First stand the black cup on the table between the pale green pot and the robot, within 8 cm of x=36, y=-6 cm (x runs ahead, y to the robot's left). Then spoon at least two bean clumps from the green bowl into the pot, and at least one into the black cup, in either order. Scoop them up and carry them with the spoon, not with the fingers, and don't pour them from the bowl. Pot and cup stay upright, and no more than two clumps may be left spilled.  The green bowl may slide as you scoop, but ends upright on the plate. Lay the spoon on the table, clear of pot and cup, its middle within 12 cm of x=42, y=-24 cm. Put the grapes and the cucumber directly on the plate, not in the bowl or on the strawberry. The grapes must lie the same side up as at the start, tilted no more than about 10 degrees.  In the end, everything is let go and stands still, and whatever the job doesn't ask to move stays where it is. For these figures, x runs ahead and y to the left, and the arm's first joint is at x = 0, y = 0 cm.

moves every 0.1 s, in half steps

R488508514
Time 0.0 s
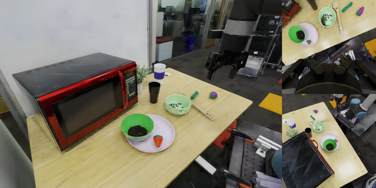C533 R574563369498600500597502522085

R479516530
R455536565500496500500
R433552593500494498500
R412568619500492498500
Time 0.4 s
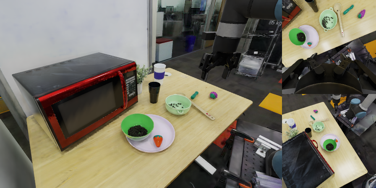C533 R569566376498600500597502523085

R399580638500490498500
R390586648500490498500
R387590654500490498500
R386592657500490498500
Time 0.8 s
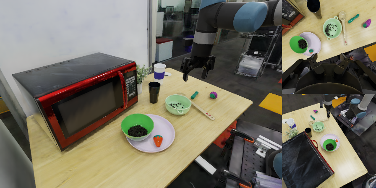C533 R557575394498600500596502527085

R386592659500490498500
R384594659500490498500
R384594659500490498500
R384594659500490498500
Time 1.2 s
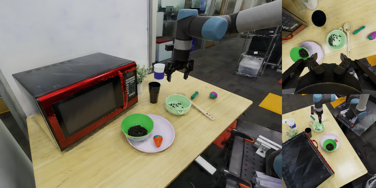C533 R543586413499600500595501531085

R384594659500490498500
R386594657500490498500
R387594654500490498500
R400584636500490498500
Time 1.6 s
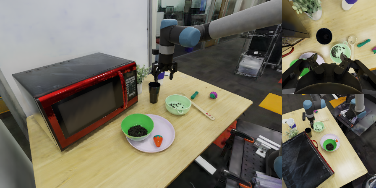C533 R529596432500600500594500534085

R413574617500492500500
R438556584
R457540556
R473526531
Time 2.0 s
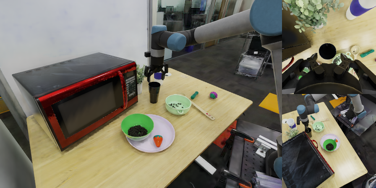C533 R521603444500600500593500537085

R484516515
R491510506
R496508501
R498506498
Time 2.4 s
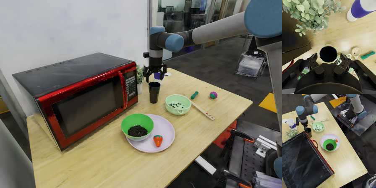C533 R519604446499600500593500537085

R500504498
hold
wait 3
R501512494
R502526489
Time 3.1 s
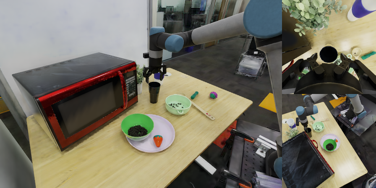C533 R519605445500600500593500537085

R502542489
R502554489
R501556492
R501554494
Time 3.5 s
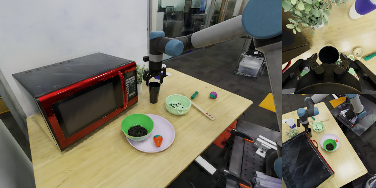C533 R519610444500600500593500537085

R499542496
R500528498
R500516498500500498460
R502510500500500498460
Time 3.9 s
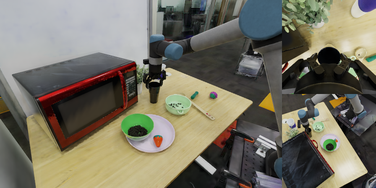C533 R519614444500600500593500537085

R502506500500500498460
hold
R500502500500500500460
R500500500500500500460
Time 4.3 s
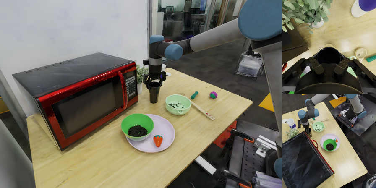C533 R519615444500600500593500537072

R500500500500500500460
R500500500500500500460
R500472500
R502446498
R515406483500498500490
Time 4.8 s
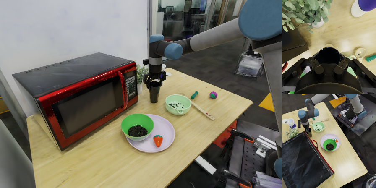C533 R519613444501600499593500537072

R529372468
R558372439502494502490
R582382414502494502490
R604414390502494502490
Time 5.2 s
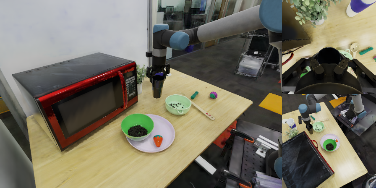C533 R525599437500600499592500539072

R618442375502494502490
R626464366
R630478363500494500490
R631486361
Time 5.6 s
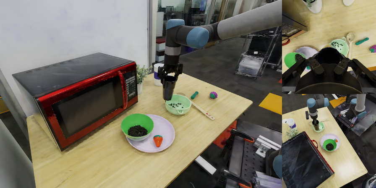C533 R539594421500600500591500541072

R631490361500494500490
R633492358
R633494358
R631502359502496502490
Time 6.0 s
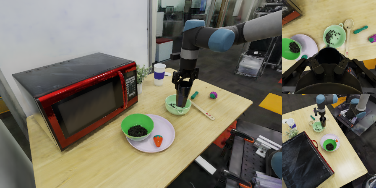C533 R555594404501600499590500543072

R631510361502494502490
R621542371502494502490
R613572380502494502490
R587602407502494502490
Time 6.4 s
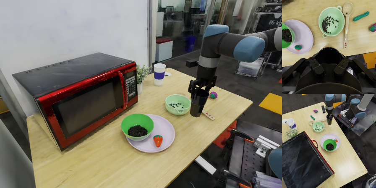C533 R570598388500600500589500545072

R563622434500494500490
R539610458
R522594478
R512562488
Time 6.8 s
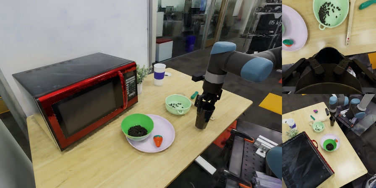C533 R576611382500600499588500547072

R507538495
R504520497500500502514
R502510500502500502513
R502504500502500502513
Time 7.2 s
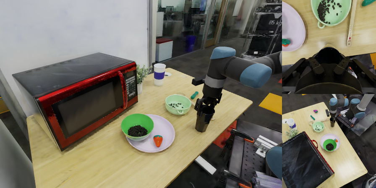C533 R576615382500600500588500547072

R502502500500500500513
R502500500500500500513
hold
hold
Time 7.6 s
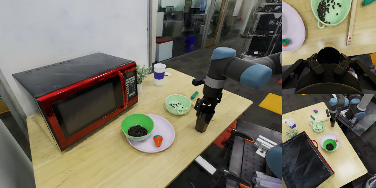C533 R576615382500600500588500547085

hold
R500472500
R500446500
R498414502502500502500
R498388502507500503500
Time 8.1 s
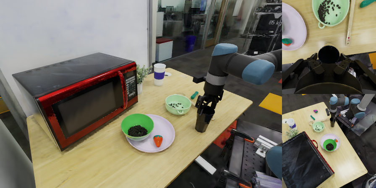C533 R577610381500600500588500547085

R501402526527498515500
R503422548545498526500
R510468592559496534500
R515508627566496537500
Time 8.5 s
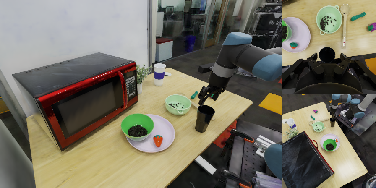C533 R577601387491598515588501548085

R522544655563496535500
R526568668559496532500
R529584674556496529479
R531592675554496529479
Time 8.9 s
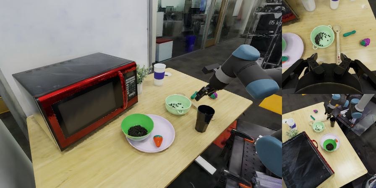C533 R579608407477589539587501550085

R530592665552496527460
R528590654552496527460
R521572618543498523466
R517556586533498516478
